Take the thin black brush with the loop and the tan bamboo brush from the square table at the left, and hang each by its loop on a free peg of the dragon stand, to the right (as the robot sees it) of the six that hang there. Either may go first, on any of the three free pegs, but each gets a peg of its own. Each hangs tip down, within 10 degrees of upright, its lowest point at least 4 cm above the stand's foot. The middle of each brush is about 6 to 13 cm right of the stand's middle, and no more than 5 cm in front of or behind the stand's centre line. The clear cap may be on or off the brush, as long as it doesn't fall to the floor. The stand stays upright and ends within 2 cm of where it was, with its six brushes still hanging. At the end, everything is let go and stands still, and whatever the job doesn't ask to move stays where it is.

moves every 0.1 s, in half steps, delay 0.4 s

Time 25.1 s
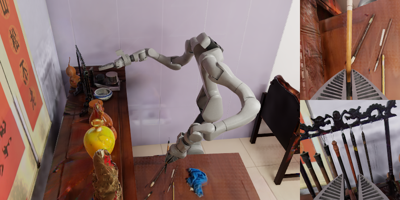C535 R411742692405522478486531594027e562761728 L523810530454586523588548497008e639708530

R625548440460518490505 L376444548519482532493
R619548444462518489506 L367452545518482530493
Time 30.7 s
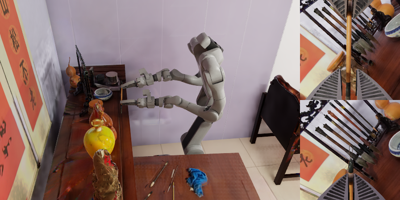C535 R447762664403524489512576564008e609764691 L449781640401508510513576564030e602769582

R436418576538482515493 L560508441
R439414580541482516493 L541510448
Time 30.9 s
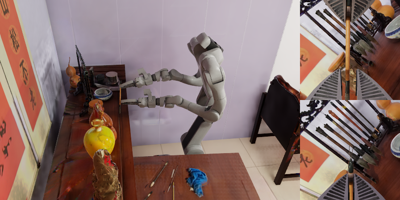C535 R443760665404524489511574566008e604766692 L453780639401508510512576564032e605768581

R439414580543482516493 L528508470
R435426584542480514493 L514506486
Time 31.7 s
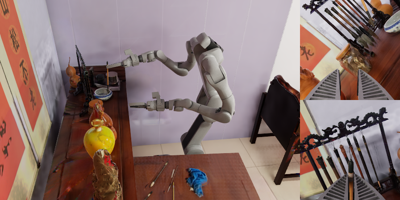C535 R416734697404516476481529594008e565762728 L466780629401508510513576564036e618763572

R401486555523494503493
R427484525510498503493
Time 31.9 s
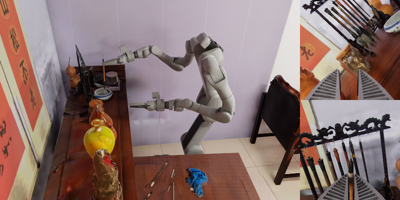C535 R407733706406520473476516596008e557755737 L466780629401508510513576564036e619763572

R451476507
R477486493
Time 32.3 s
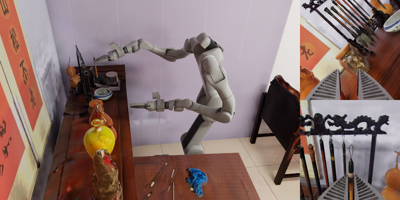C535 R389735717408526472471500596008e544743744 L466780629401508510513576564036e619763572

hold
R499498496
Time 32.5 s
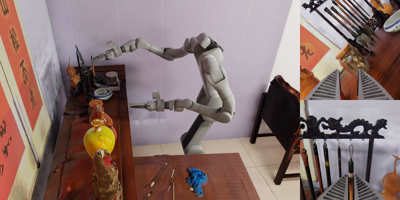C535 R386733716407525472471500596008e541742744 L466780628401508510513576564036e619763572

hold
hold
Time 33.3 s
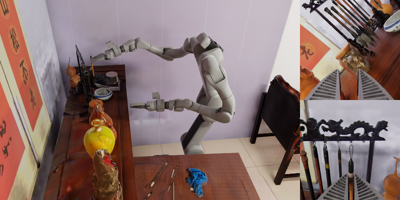C535 R386733716407525471471501596008e540742743 L466780628401508510513576564036e619763572

R458490492
R465488493
R471490494
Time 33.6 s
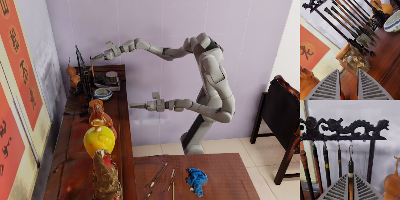C535 R383734715408525471470500596008e539741742 L466780628401508510513576564036e619763572

R475494494
R479496495
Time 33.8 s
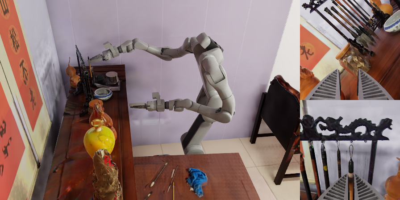C535 R379734714408525471470500596008e536740740 L466780628401508510513576564036e619763572

R483496494
R490496497
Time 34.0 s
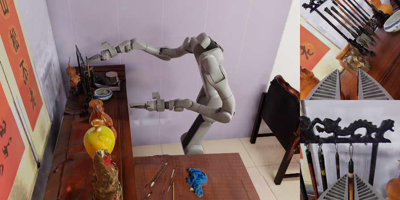C535 R376734713408525471471500596008e533739739 L466780628401508510513576564036e619763572

R492496497
R492500497
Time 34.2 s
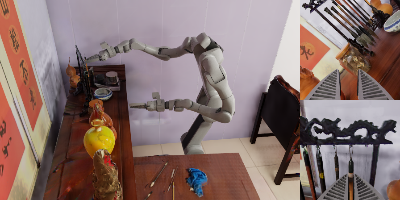C535 R374733713408525471471501596008e531738737 L466780628401508510513576564036e619763572

R489500495
R487500496
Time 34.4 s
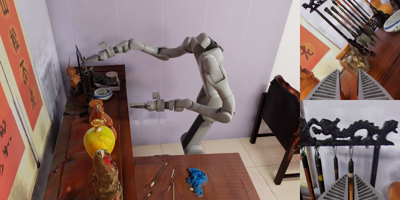C535 R373733712407525471471501596008e530738737 L466780628401508510513576564036e619763572

R490498497
R496496499
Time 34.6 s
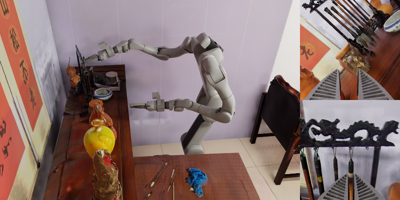C535 R372733712407525471471501596008e530737736 L466780628401508510513576564036e619763572

hold
hold
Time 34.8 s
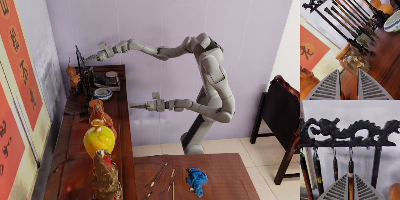C535 R371734712407525471471501596008e529737735 L466780628401508510513576564036e619763572

hold
R496500499
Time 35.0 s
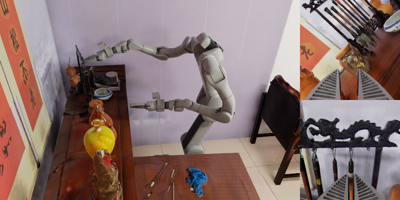C535 R370733712407525471471501596008e528737735 L466780628401508510513576564036e619763572

R492502497
R490500497
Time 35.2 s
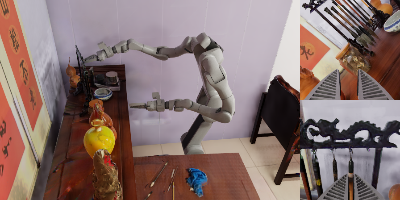C535 R370733712407525471471501596008e528737735 L466780628401508510513576564036e619763572

R490498497
R494498499
R492500499
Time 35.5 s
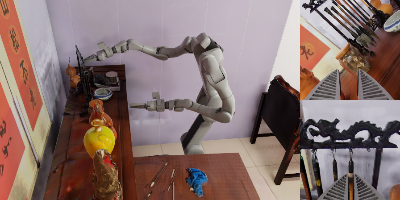C535 R370733711407525471471501596008e528736735 L466780628401508510513576564036e619763572

R490500497
R492498499
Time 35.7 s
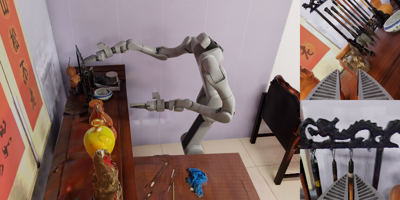C535 R369733711407525471471501596008e527736734 L466780628401508510513576564036e619763572

R494498499
R492502497
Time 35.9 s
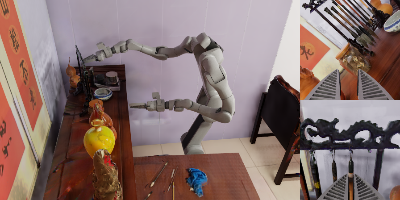C535 R368734711407525471471501596008e526735733 L466780628401508510513576564036e619763572

R493500497
hold
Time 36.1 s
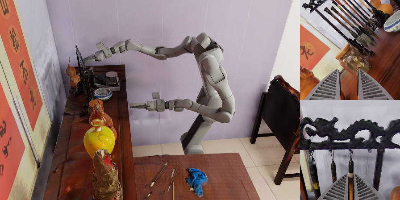C535 R367733711407525471471501596008e526735733 L466780628401508510513576564036e619763572

hold
hold
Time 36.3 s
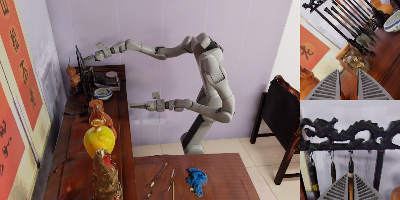C535 R366734710407525471471501596008e525735733 L466780628401508510513576564036e619763572

hold
R500502500500498500514
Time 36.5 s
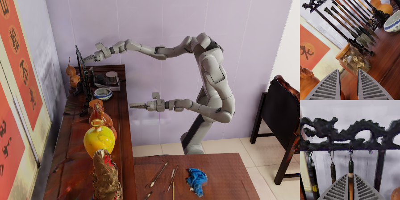C535 R366733710407525471471501596008e525735732 L466780628401508510513576564036e619763572

R500500500500498500514
R499500504500500500512
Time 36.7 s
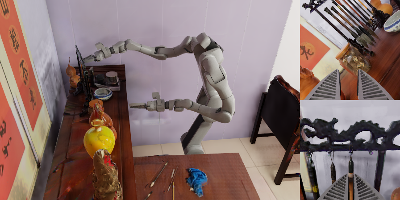C535 R366733710407525471471501596008e525735732 L466780628401508510513576564036e619763572

hold
hold
hold
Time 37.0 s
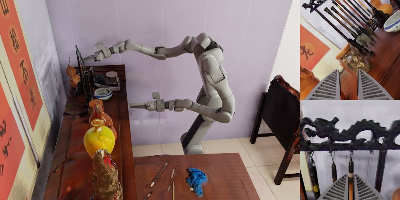C535 R366734710408525471470501595019e525734732 L466780628401508510513576564036e619763572

hold
R517500504
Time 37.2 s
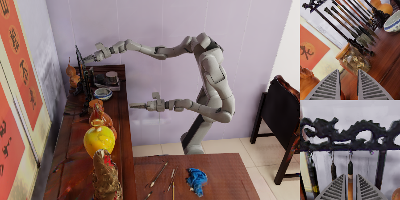C535 R366734710408525471470501595020e525734732 L466780628401508510513576564036e619763572

R532500510
R562508521
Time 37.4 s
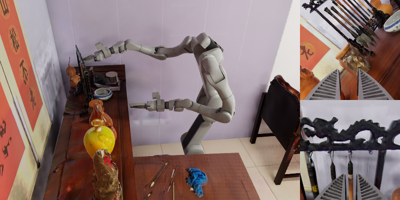C535 R366734710408525471470501595020e525734732 L466780628401508510513576564036e619763572

R583514527
R572522522
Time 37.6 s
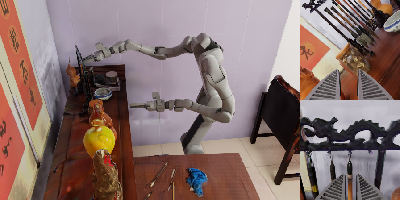C535 R367732710407524471470500595020e526735733 L466780628401508510513576564036e619763572

R554526512
R529518506
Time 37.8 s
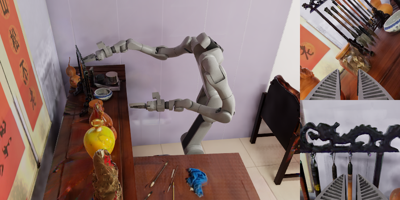C535 R372731712407523471470500595020e530737736 L466780628401508510513576564036e619763572

R512514502
R504508501
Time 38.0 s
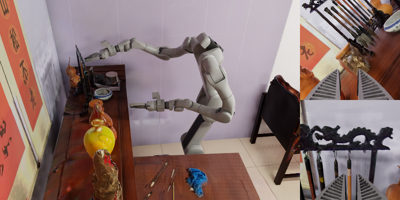C535 R379731715407523471470500595020e535739740 L466780628401508510513576564036e619763572

R504504501
R502504500
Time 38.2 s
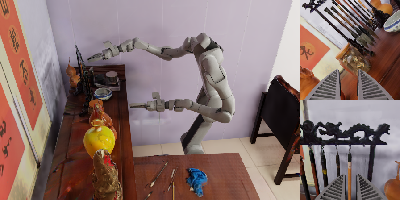C535 R382732715407524471470500595020e538740742 L466780628401508510513576564036e619763572

hold
hold
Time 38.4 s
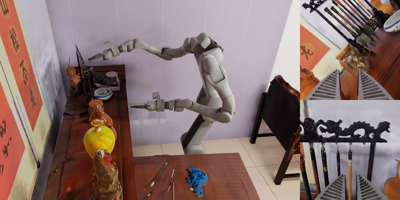C535 R382733715408524471470500595020e538741742 L466780628401508510513576564036e619763572

hold
hold
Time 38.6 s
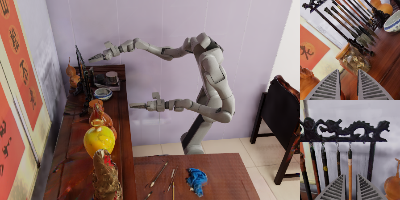C535 R383733716408525471470500595020e538741742 L466780628401508510513576564036e619763572

hold
hold
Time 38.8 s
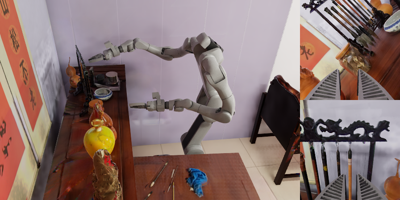C535 R383733716408525471470500595020e538741742 L466780628401508510513576564036e619763572

hold
hold
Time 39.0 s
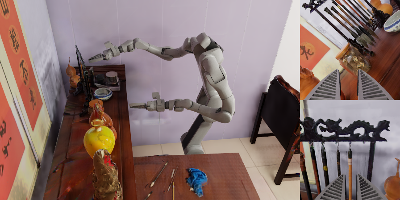C535 R383733716408525471470500595020e538741742 L466780628401508510513576564036e619763572

hold
hold
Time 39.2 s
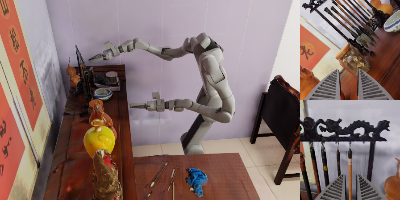C535 R383733716408525471470501595020e538741742 L466780628401508510513576564036e619763572

hold
hold
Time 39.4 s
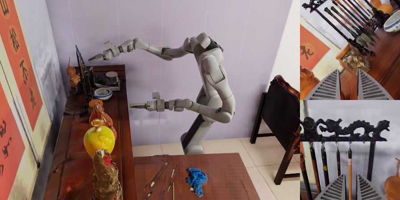C535 R383733716408525471470501595020e538741742 L466780628401508510513576564036e619763572

hold
hold
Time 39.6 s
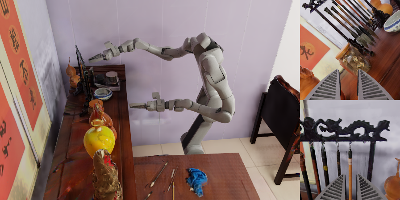C535 R383733716408525471470501595020e538741742 L466780628401508510513576564036e619763572

done
